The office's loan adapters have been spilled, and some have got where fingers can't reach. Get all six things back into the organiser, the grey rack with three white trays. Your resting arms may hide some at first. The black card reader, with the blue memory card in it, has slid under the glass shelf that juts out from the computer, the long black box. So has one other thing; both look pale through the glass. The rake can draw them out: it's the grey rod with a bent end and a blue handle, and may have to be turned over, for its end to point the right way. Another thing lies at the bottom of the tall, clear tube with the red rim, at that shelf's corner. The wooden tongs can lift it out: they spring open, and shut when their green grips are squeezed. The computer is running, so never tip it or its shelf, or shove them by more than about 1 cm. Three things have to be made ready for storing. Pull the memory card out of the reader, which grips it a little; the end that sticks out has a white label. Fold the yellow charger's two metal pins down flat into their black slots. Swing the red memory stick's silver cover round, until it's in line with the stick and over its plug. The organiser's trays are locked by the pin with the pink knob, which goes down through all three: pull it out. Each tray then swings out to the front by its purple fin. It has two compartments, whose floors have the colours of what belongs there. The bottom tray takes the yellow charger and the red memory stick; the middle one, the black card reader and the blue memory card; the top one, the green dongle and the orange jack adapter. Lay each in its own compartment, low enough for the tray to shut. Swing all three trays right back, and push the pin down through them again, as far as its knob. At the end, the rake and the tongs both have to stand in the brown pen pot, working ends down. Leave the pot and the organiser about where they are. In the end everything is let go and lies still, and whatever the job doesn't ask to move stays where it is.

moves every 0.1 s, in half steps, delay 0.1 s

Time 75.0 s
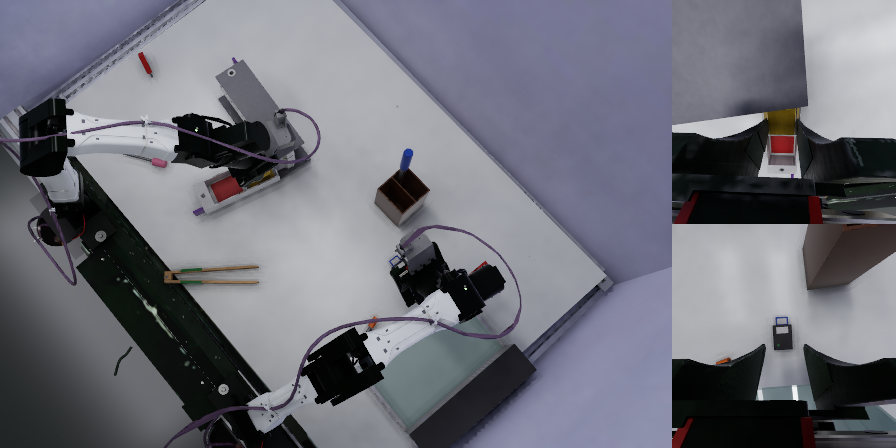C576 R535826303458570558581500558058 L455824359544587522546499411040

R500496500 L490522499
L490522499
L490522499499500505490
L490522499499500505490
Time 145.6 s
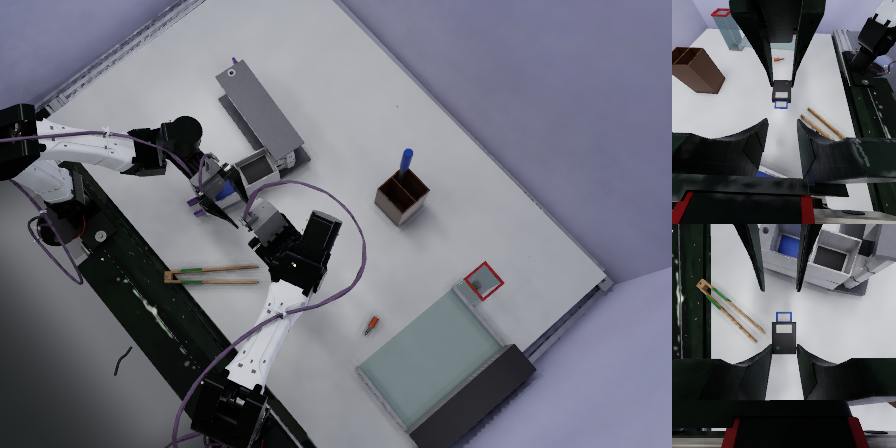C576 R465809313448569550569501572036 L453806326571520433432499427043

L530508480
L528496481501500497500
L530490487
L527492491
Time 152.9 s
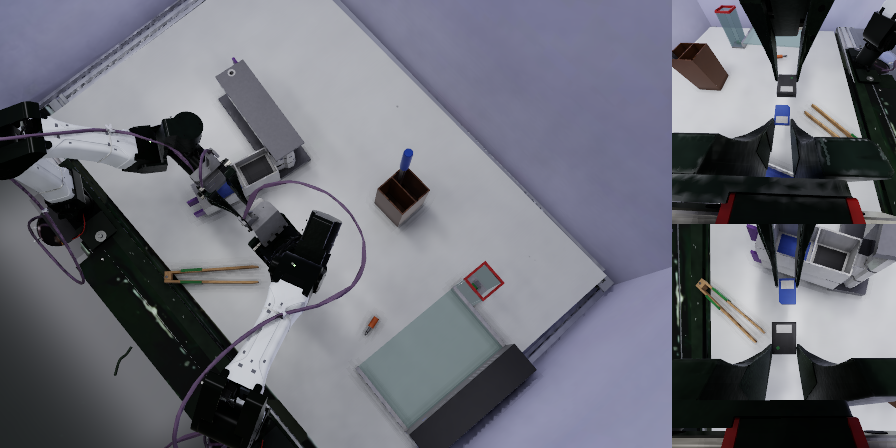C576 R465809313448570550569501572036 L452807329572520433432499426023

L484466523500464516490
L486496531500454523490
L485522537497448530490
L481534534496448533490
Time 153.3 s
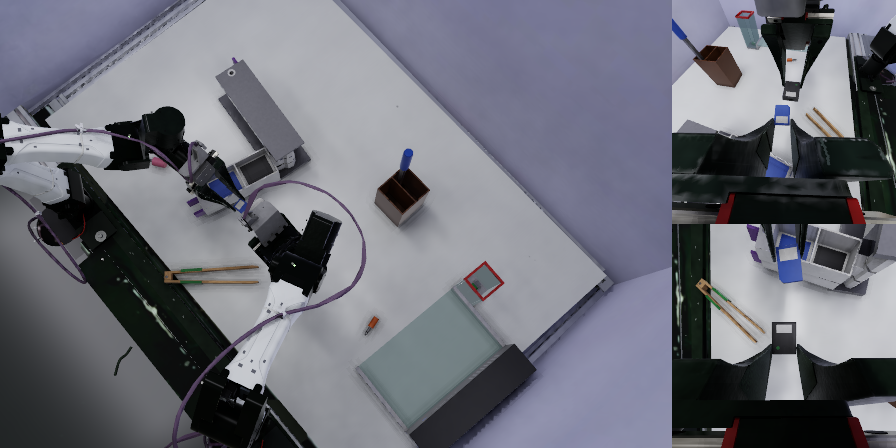C576 R465809313448570550569501572036 L450799332580522445443500418023

L477540532497446534490
L477538532497444534490
L477536532498444532490
L476538537498442532490
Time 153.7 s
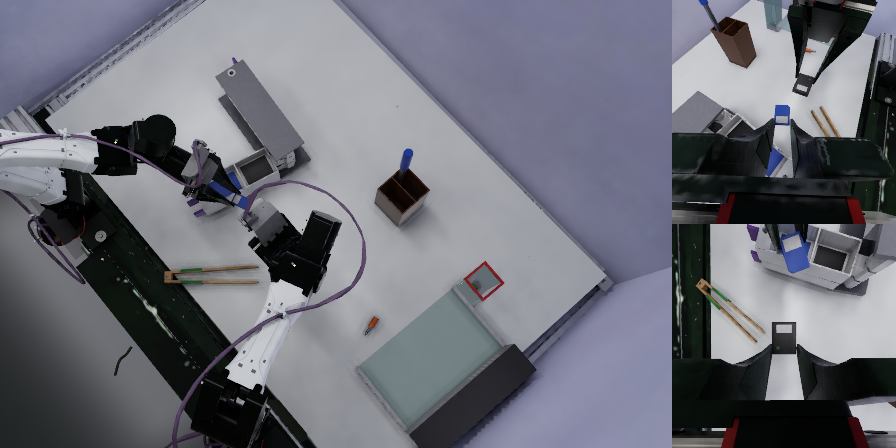C576 R465809313448570550569501572036 L448800335588533466466494406023

L475538540498440532490
L473538541498440532490
L473532541498440529490
L476522542501440525490
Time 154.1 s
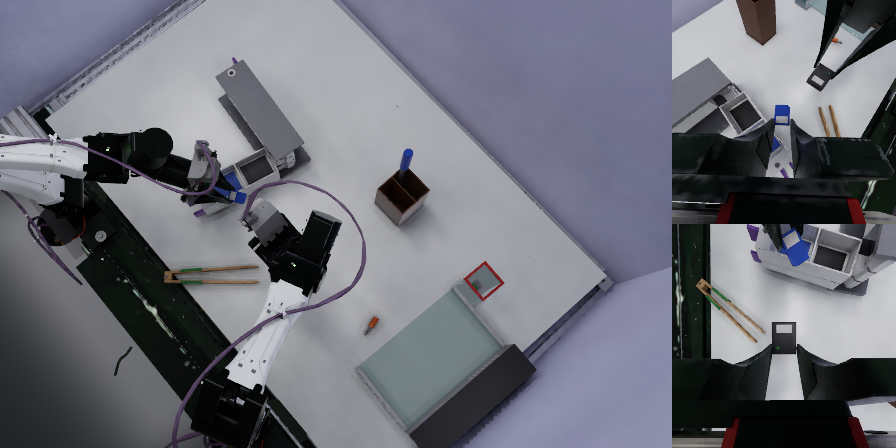C576 R465809313448570550569501572036 L445804338589544485488492401023

L480510542501440522490
L482502545502440520490
L482498548502440520490
L480506549503440521490
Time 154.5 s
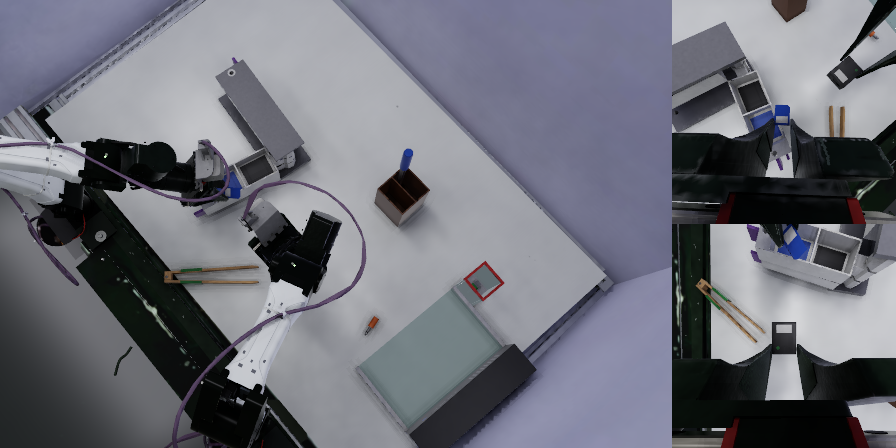C576 R465809313448570550569501572036 L442807342584554509515492401023

L477512544503444521490
L479516535502454520490
L481518532503462517490
L484516528503468512490
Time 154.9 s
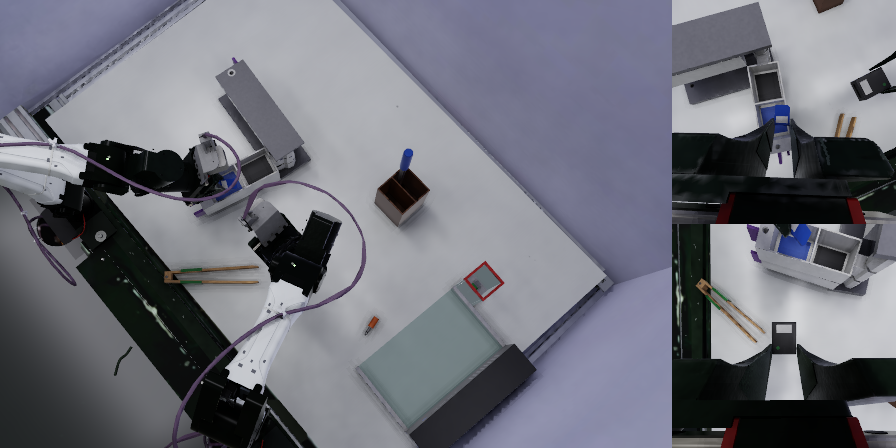C576 R465809313448570550569501572036 L440808345576561524534495406023

L488516523503470510490
L489514520503472510490
L492508518504478507490
L496502516505482504490
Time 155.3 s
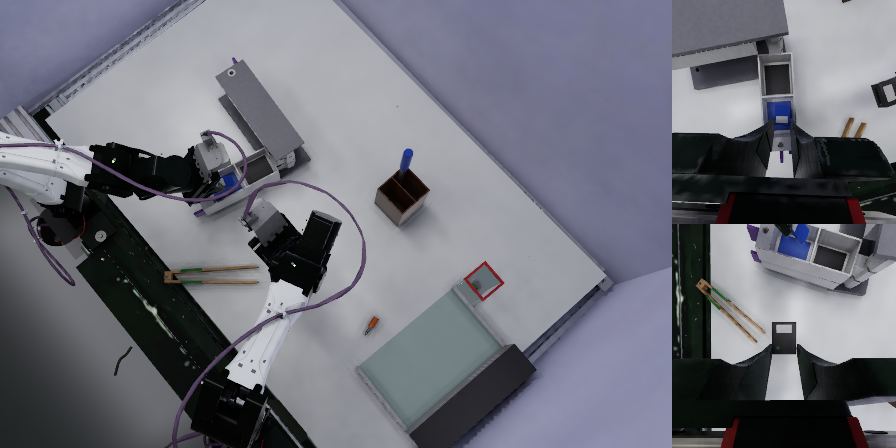C576 R465809313448570550569501572036 L438811347569565532544497410023

L498498513504488502490
L499496510503490501490
L501496509503492501490
L501496509503494501490
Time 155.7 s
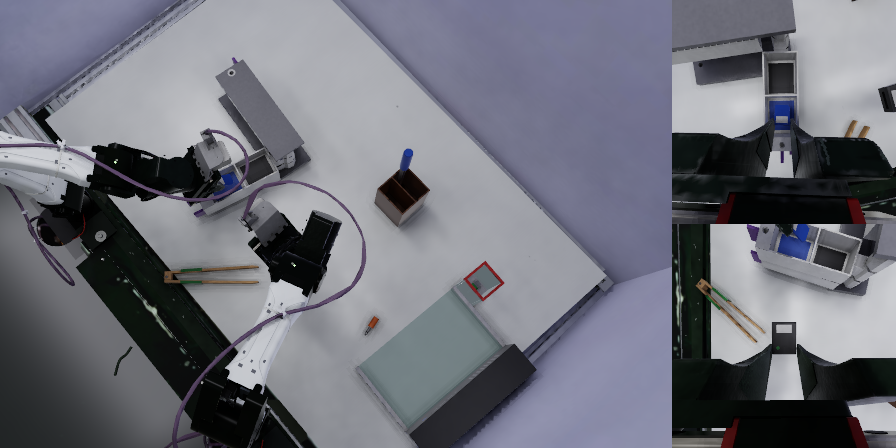C576 R465809313448570550569501572036 L437811348567565535547498412023

L501494509503494501490
L501496509503494501490
L501496509503494501490
L501496509503494501490
L501496509503494501490
L501494509504494500490
L502496508503494501490
L501498506
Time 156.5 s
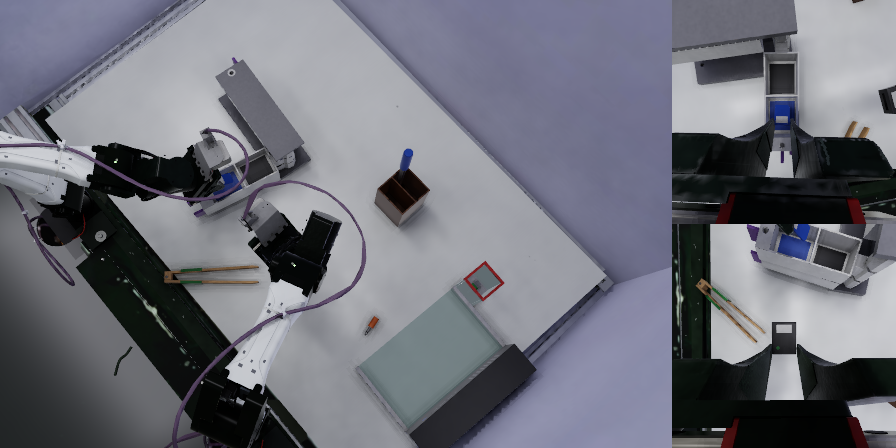C576 R465809313448570550569501572036 L438811349567565536548498412023

L500500504
hold
hold
hold
hold
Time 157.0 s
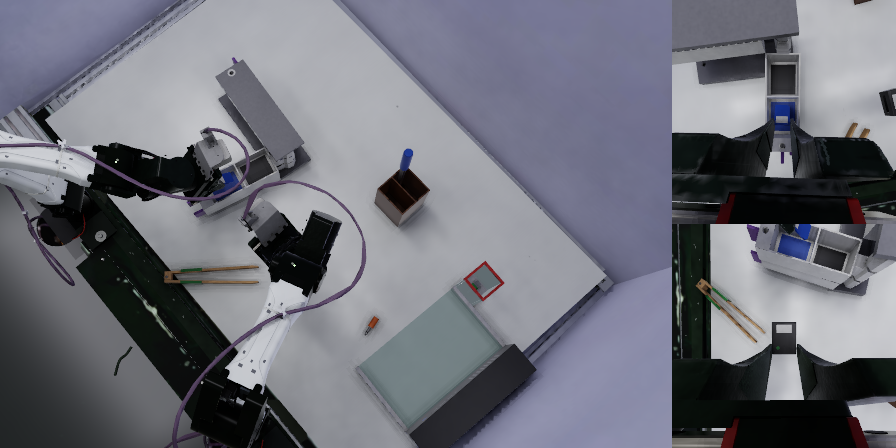C576 R465809313448570550569501572036 L438811349567565536549499413023

hold
hold
hold
hold
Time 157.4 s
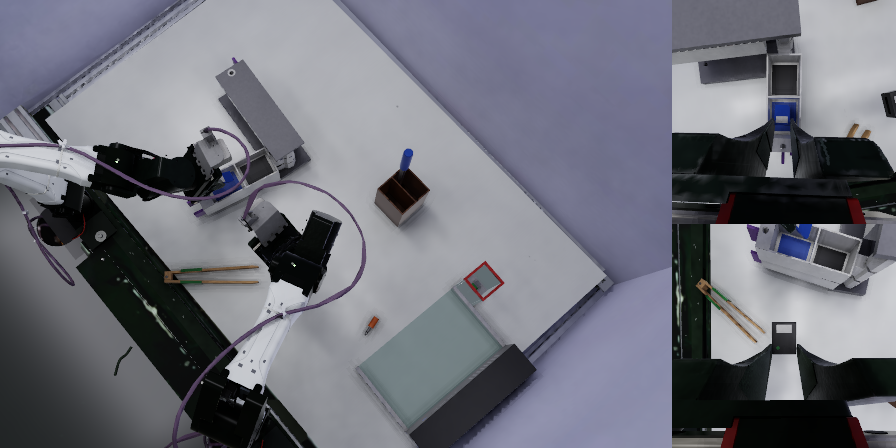C576 R465809313448570550569501572036 L438811349566565537550499413023

L499514498
L498526497
L498526497
L496534498
L494538497
L495540499
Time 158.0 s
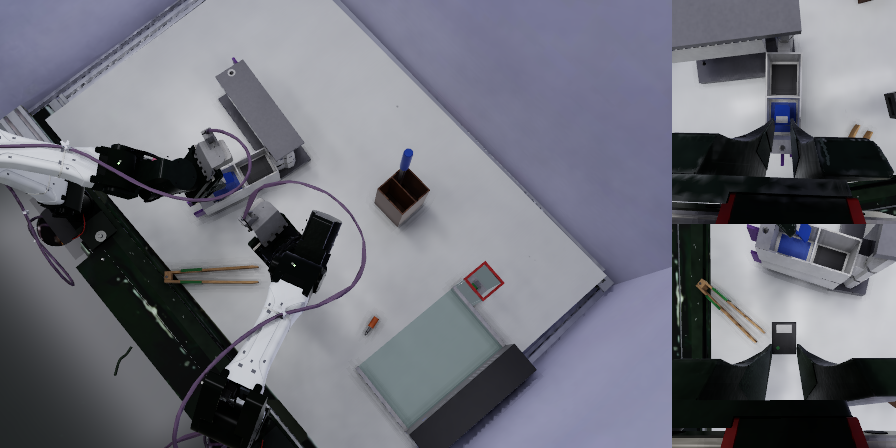C576 R465809313448570550569501572036 L438813349566565538550499413023

L495536499
L498530497
L499528498
L501528497
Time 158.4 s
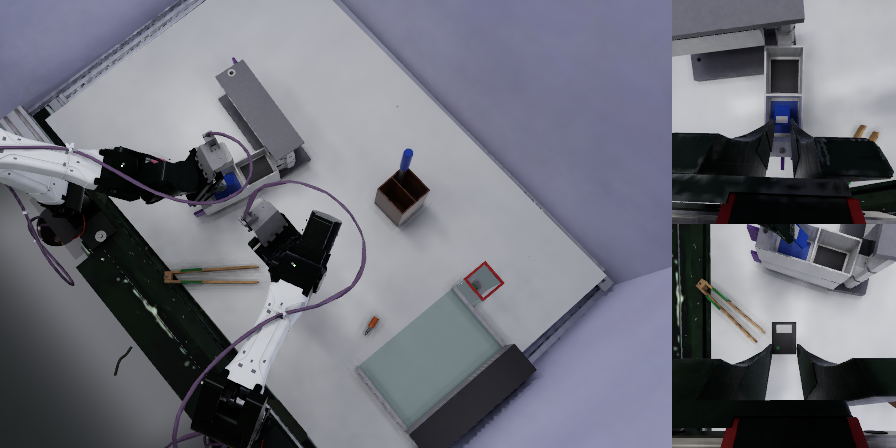C576 R465809313448570550569501572036 L438816349566565538550499413023

L499530498
L496526498
L496522498
L495518499
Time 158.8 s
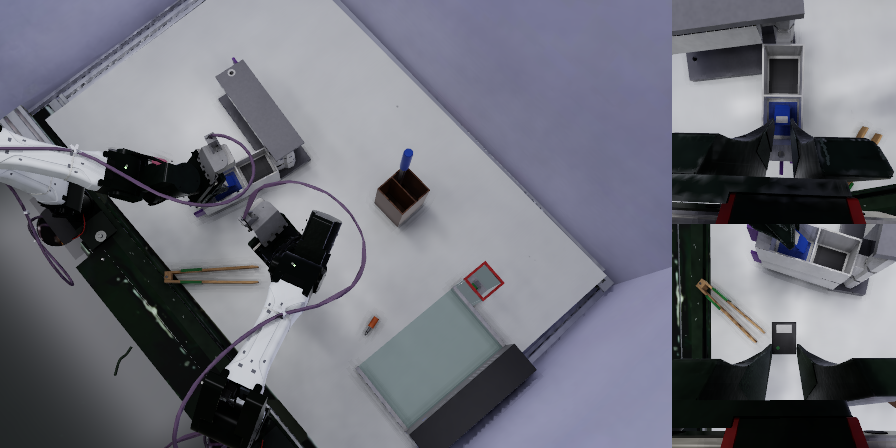C576 R465809313448570550569501572036 L438818349566565538550499413023

L495516499
L493518500
L492518498
L492518498
L492518498
L492518498
L492518498
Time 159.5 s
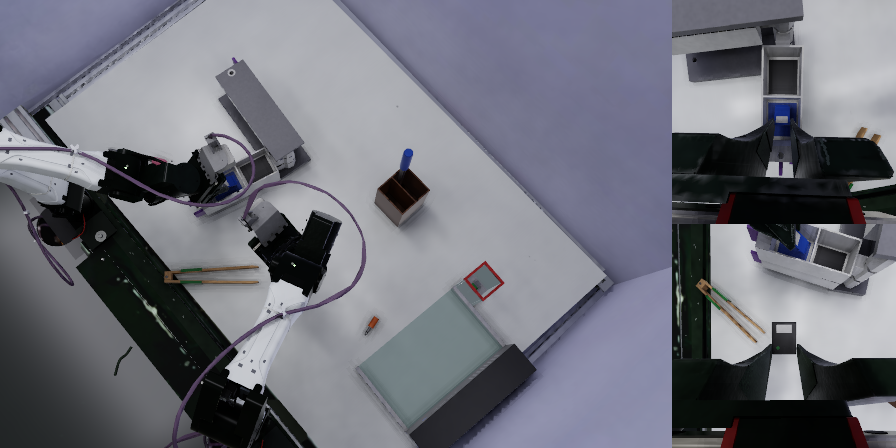C576 R465809313448570550569501572036 L438818349566565538550499413023

L493516500
L497508499
hold
hold
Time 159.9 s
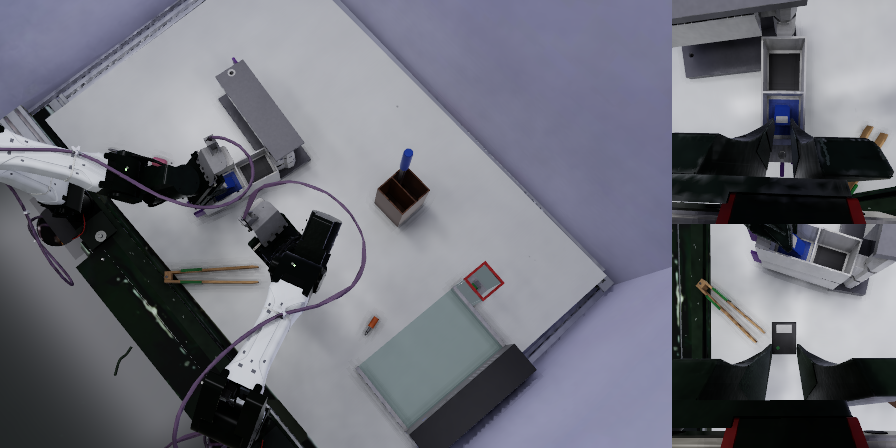C576 R465809313448570550569501572036 L437820349566565538550499413023

hold
hold
hold
L500500500500502500514
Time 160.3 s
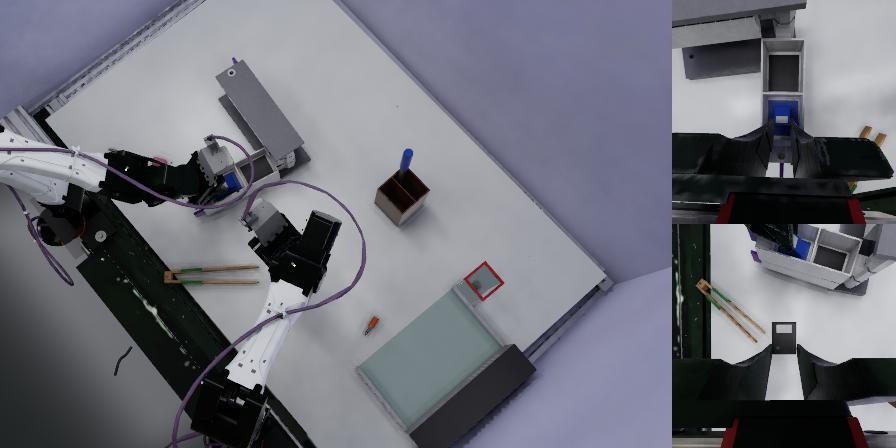C576 R465809313448570550569501572036 L438820349566565538550499413023

L500500500500502500514
L500500500500502500512
hold
hold
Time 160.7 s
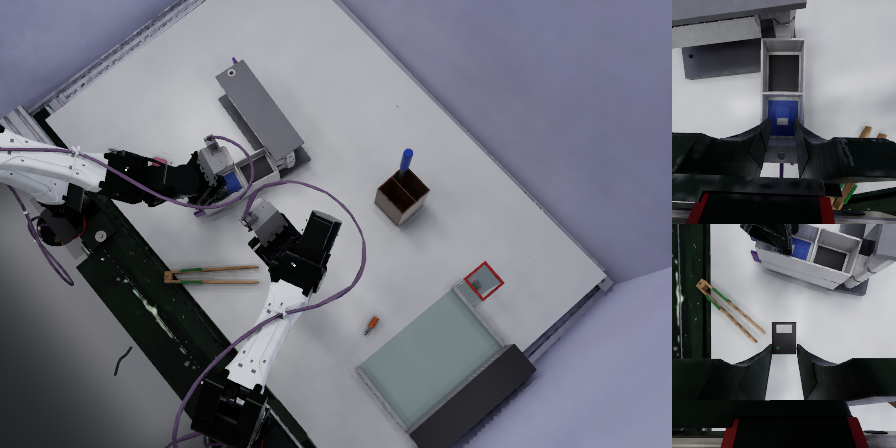C576 R465809313448570550569501572036 L438820349566565538550499413035

hold
hold
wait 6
L501488497
L499478498
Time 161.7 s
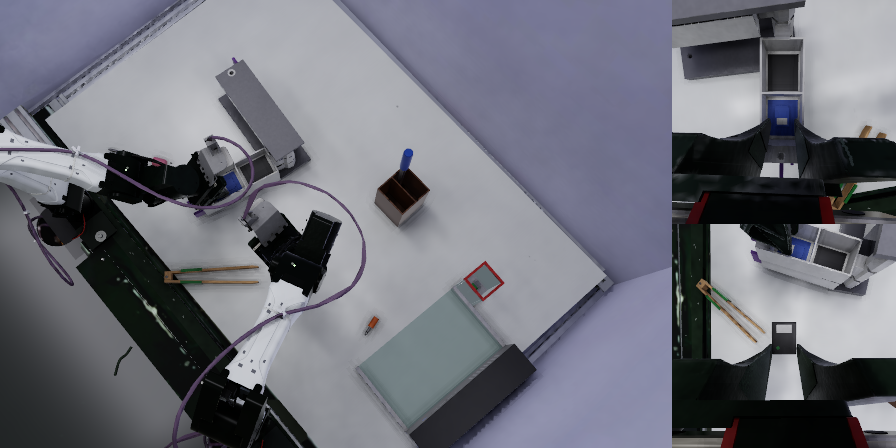C576 R465809313448570550569501572036 L438820349566565537549499413035

L499448498
L500418500
L504410500
L494428529499508505500
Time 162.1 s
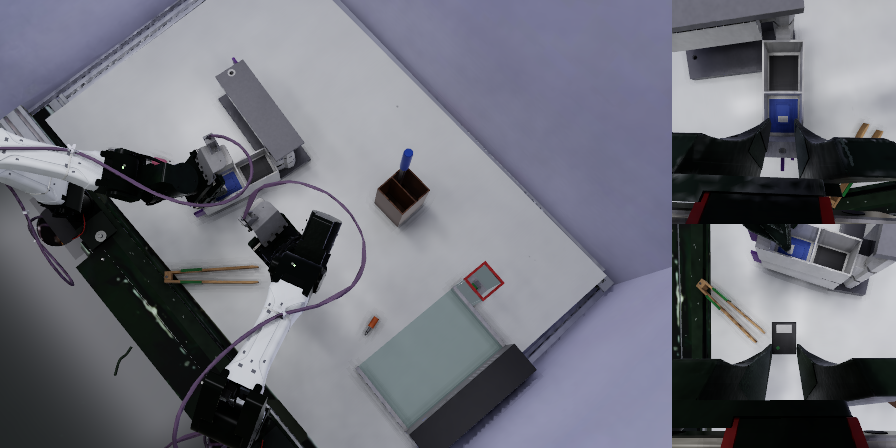C576 R465809313448570550569501572036 L438813349567564537549498413035

L473462557498518520500
L465486562499522526500
R498476508500506500490 L464482565499532526508
R495454515500512500490 L469472553497544523508
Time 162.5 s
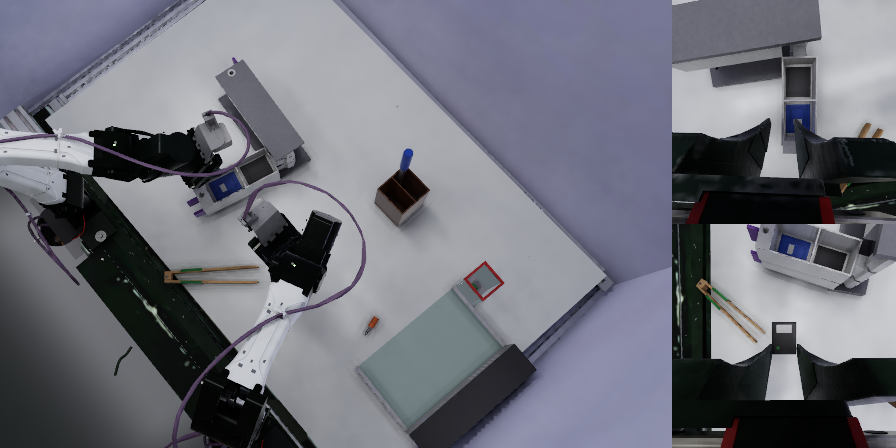C576 R465809313448570550569501572036 L435810358563570534547501412036

R496448516500512500490 L478468541496542516506
R500450528503526498490 L478462550494544513500
R504464535502538496490 L476464546494552513500
R508478530501538495490 L481472534493546511500
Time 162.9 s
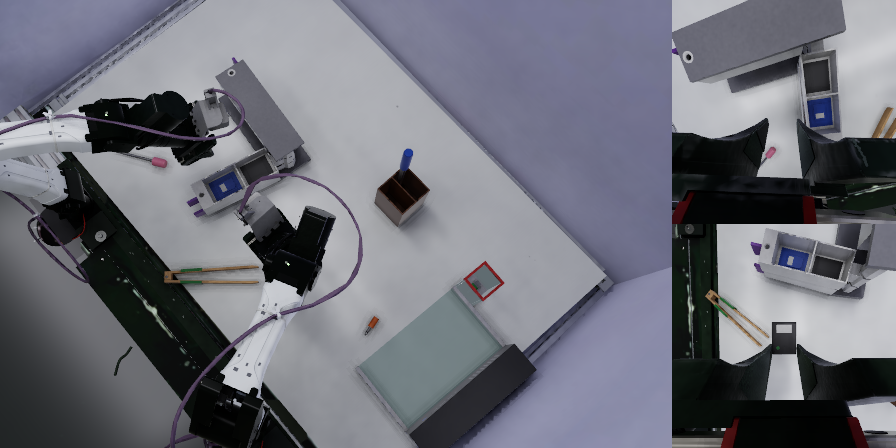C576 R463805314449569551573503568036 L431806368562575524533503406042

R509492539501544495490 L481472543493548509500
R511504542500550496490 L484472540490554506500
R513508541500546496490 L490474534490548503500
R510502550503548494490 L492468546490548499500
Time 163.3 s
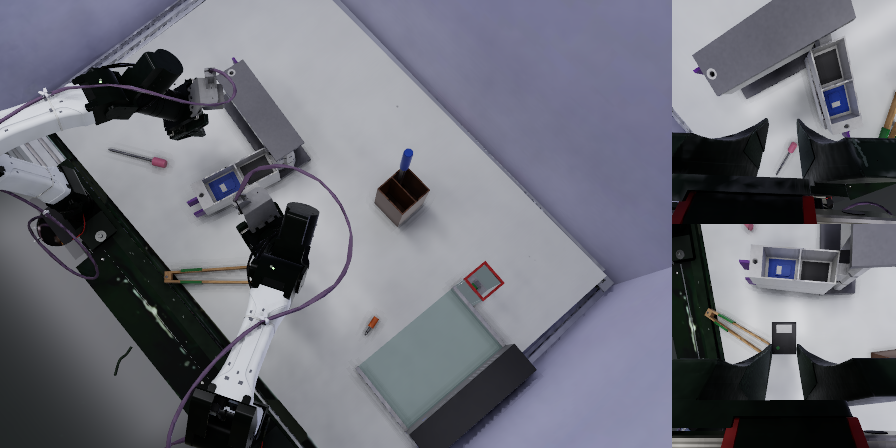C576 R459805318458570558584505554036 L428802381562578510514502401042

R515498556506552494490 L494470541490552494500
R515496554508550493490 L497470534490548494500
R516496551508550493490 L498474548489546490500
R521496548508552493490 L500478544488546488500
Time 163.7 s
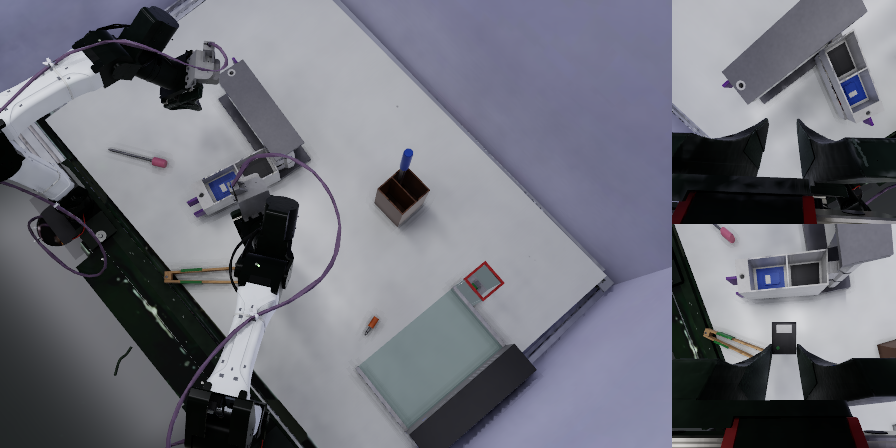C576 R458805323468571563591505541036 L427799390564577500498501400042

R522496545508552493490 L504478546488546484500
R521498543506552494490 L504490554487542482500
R521500543506552494490 L505496553486542480500
R522502545506552494490 L509498555487542478500
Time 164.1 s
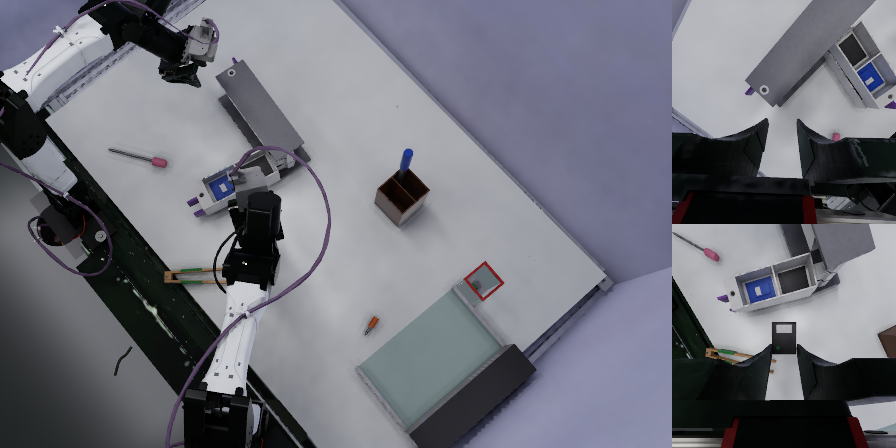C576 R456805326480571567597504524036 L428798403566574488481501402042

R521504548506552494490 L511510554487540478500
R520508551506552494490 L509518548486536476500
R521504552506554494490 L512524544484534477500
R524494549510544494490 L509512520484526481500
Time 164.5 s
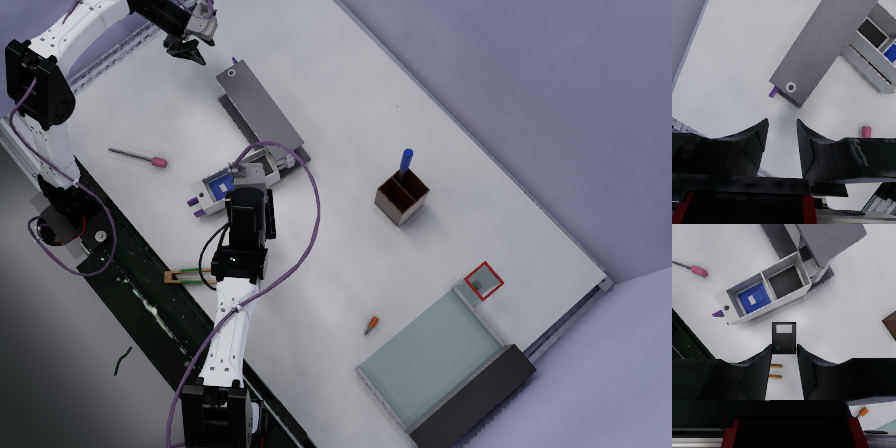C576 R455808329493573568600504507036 L430803416569569476466502406042

R523484559512550493490 L512514512485520483500
R522478568515556494490 L513516502485516486500
R517478576515564494490 L516510500485510486500
R515486573512570493490 L513512499485506490500
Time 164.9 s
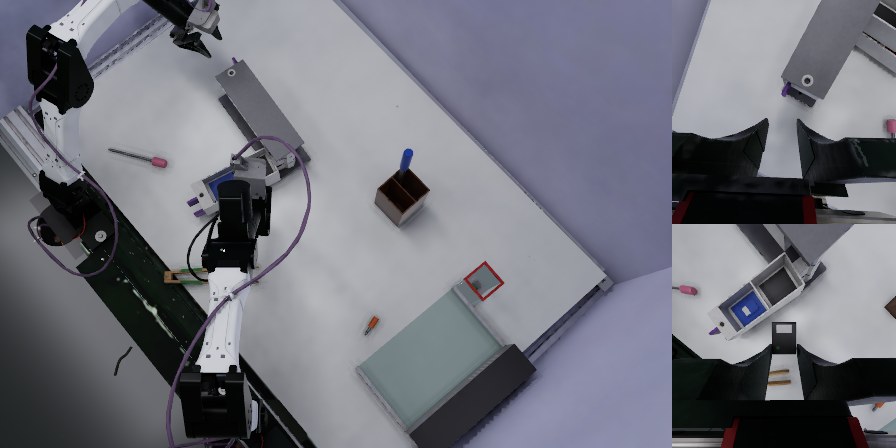C576 R454809333505574567599503489036 L432808423569565469456504410042

R520490562510574494490 L507506489484502493500
R523490556509576492490 L507496489486500492500
R524492553508576490490 L508492490486500492500
R522494554507576491490 L508494490486500492500
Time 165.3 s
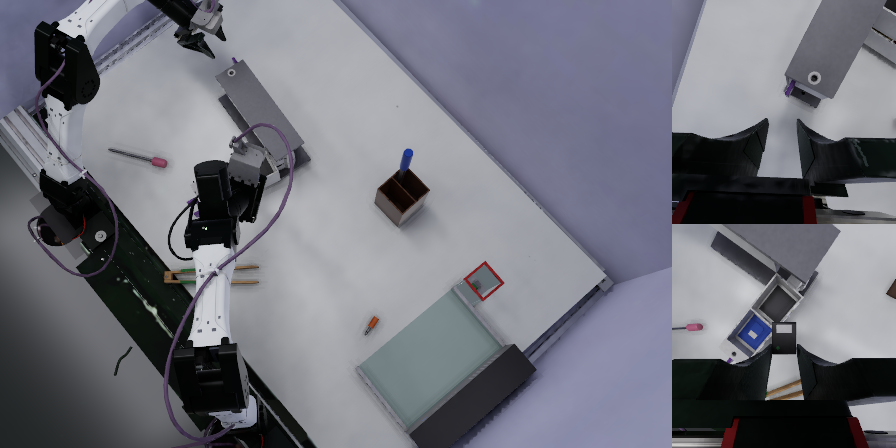C576 R451810341522573564593504464036 L433811424569564467455503411042

R521498555506576490490 L508494490486500492500
R519502549506574490490 L507492489487500494500
R525502531505560488490 L507488489487500494500
R527502522504558486490 L507486489487500494500
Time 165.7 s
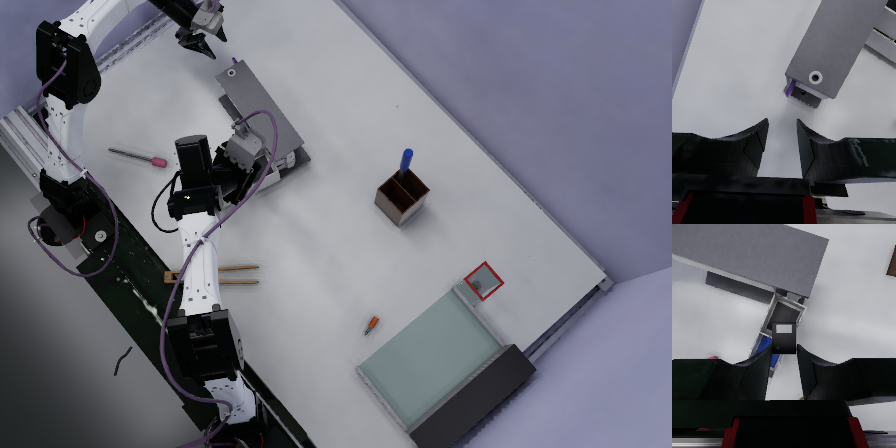C576 R448810350538574556579504439036 L433812424569564467455502411042

R529498518502556487490 L506488490487500494500
R527494522504552486490 L505488488487500494500
R525502515503544485490 L505490485487500494500
R527510503500536484490 L505488485487500494500
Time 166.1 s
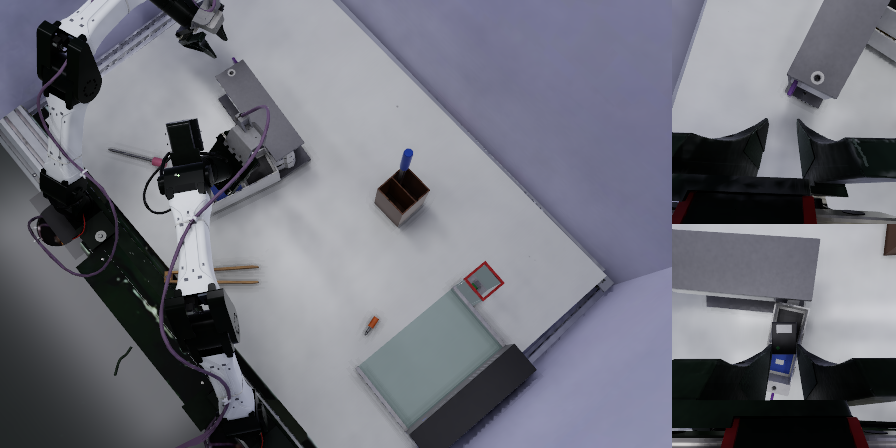C576 R447811355549574546564505423036 L433812424569564467455503411042

R528510504500532484490 L505488485487498494500
R527506507502528483490 L504488484485498495500
R527502510503524482490 L504488484485500495500
R526502508503522482490 L503490482485500495500
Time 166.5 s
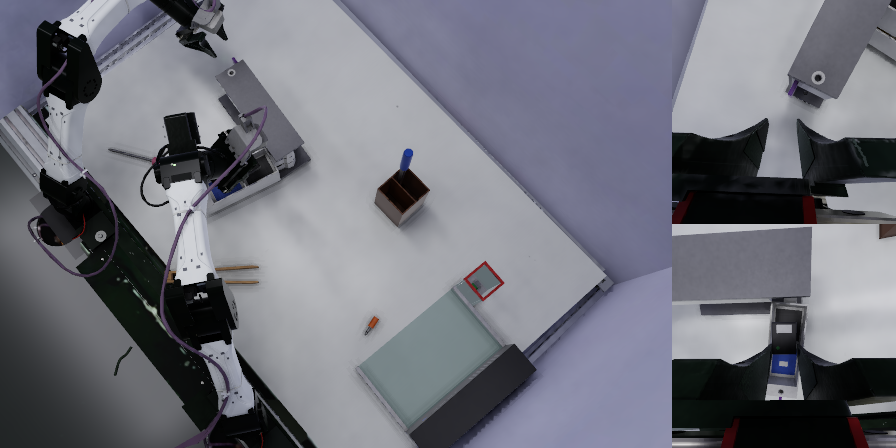C576 R447813355552575540557504418036 L433812425570564467455504411042

R524502509503520482490 L503488482485500495500
R527498510503516482490 L504488484485498495500
R527498507503514482490 L504490484485500495500
R528496504502512480490 L504488484485500495500
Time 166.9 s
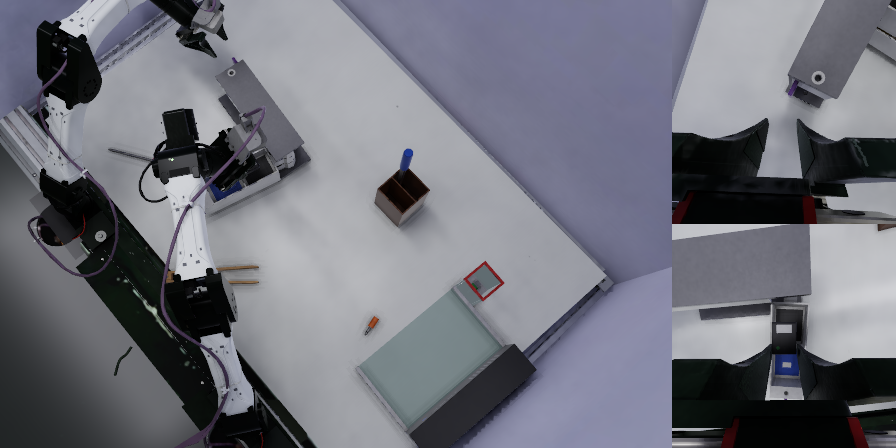C576 R447814356554575537553504415036 L433812425570564467455504411042

R527494507505510481490 L503490482485500495500
R528494509505508481490 L503488485485498495500
R526496508505508481490 L504488484485498495500
R526496508503508482490 L504488484485500495500
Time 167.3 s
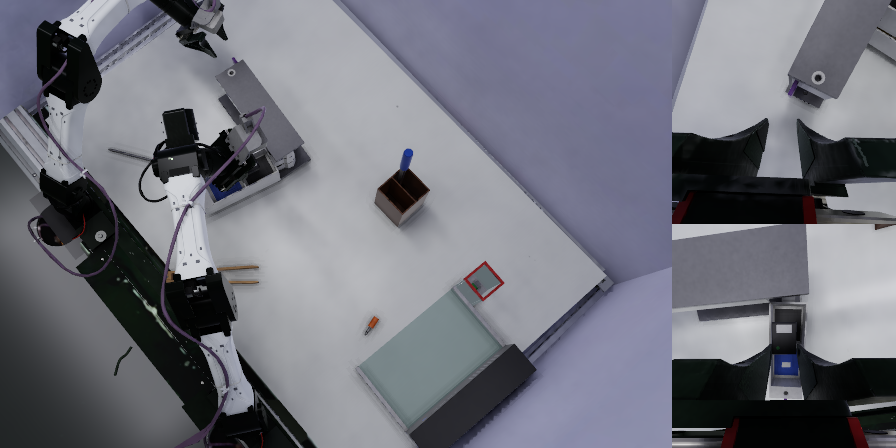C576 R447814356555576536552503414036 L433812425570564467455504411042

R526496508503508482490 L503490482485500495500
R526496508503508482490 L503488482485498495500
R526496508505508481490 L504488484485498495500
R527496510505508481490 L503490482485500495500
R524496509504508484490 L503490482485500495500
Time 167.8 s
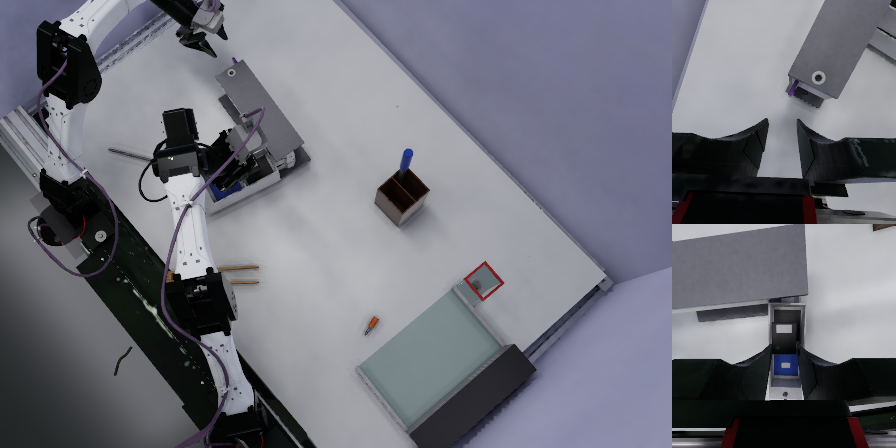C576 R448814356556575536551503414036 L433812425570564467455504411042

R523496507504506484490 L503488482485500495500
R521494508505506485490 L503488482485500495500
R522494506504506484490 L503488482485500495500
R522494506504506484490 L503488482485498495500
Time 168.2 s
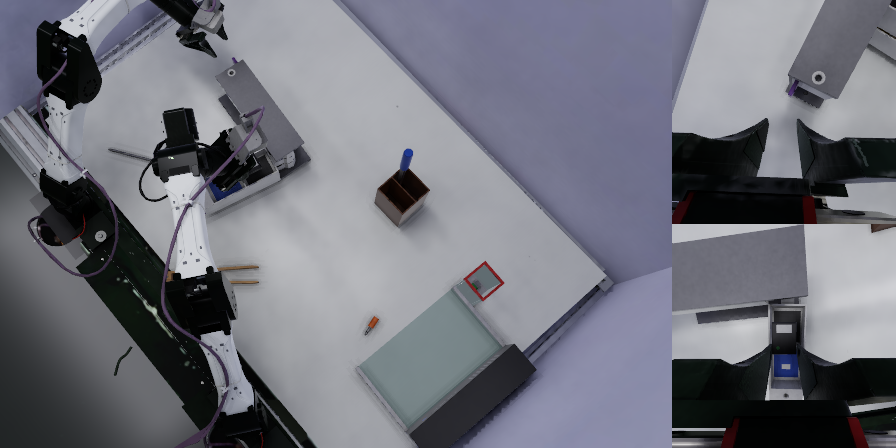C576 R448814356556575536551503414036 L433812425570564467455504411042

R522494506503506485490 L503488482485498495500
R520494507504506486490 L503490485485498495500
R520494507504506486490 L501492486486498496500
R520494507504506486490 L501492486486498496500
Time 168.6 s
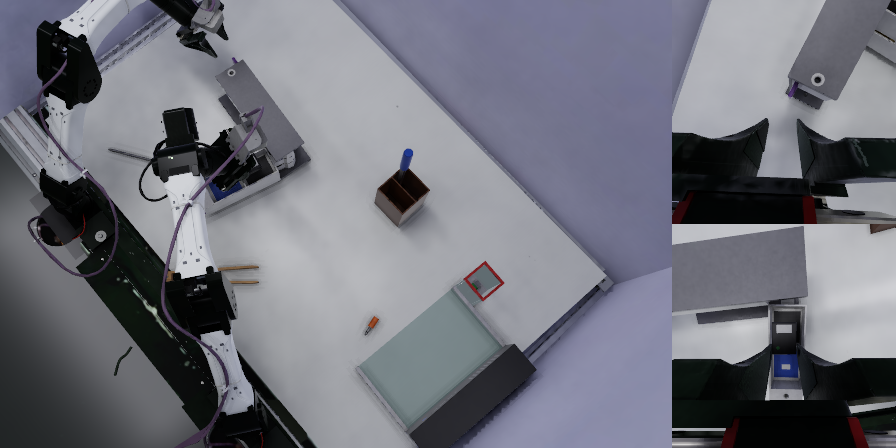C576 R448814356557574536551502414036 L434812424570563467455504411042

R519496505504506486490 L499492487486498496500
R519496505504506486490 L499492487487498498500
R520496507504506486490 L499494487487498498500
R519496505504506486490 L499494487487498498500
R519496505504506486490 L499494487487498498500
R519498505504504486490 L510498478487498498500
R518502503504504486490 L520504470487498498500
R518502503503504485490 L528510465489500497500
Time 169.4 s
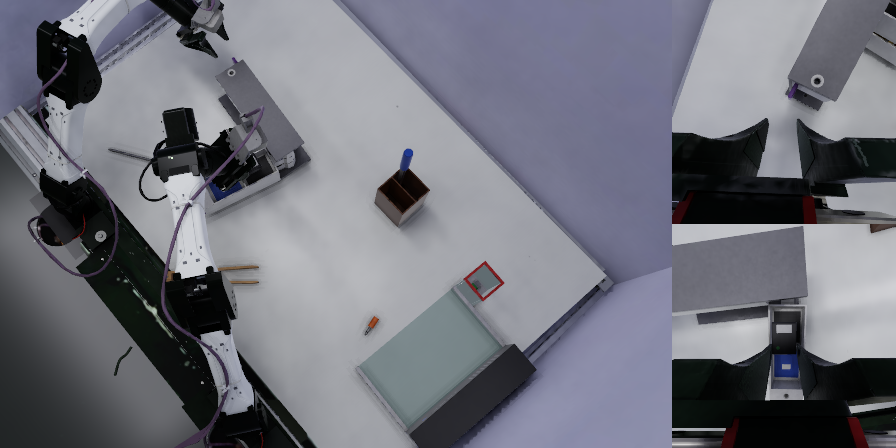C576 R448814356557574536550503414036 L434812424571562466455503411042

R520502502503504485490 L531510461490498499500
R518498503504504486490 L534498464495500496500
R521500504504504486490 L532488467497498495500
R522506501503504485490 L525476476500498493500
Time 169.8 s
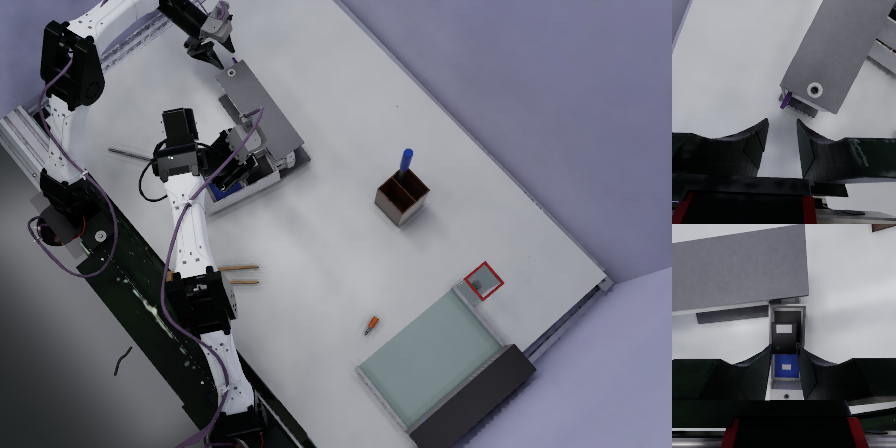C576 R448814356557574536551503414036 L437818420569562463455498411042

R522514501503504485490 L521468481500498493500
R521518500504504486490 L519464484502498492500
R520512502505504485490 L518466483500498493500
R520508502506504487490 L514468480
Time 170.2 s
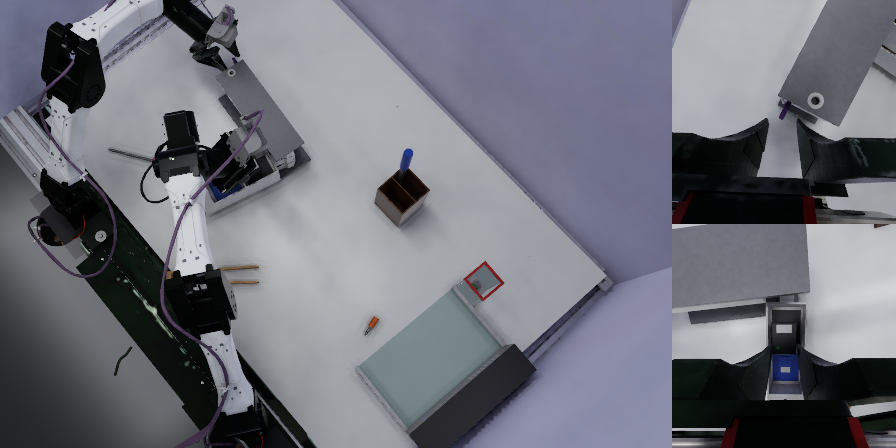C576 R448817356558574535551501414036 L439819418570562463455498411042

R519514505505504488490 L510466482
R519518505503504489490 L507464484
R519520505501504490490 L505464485
R518522503499504491490 L505464485
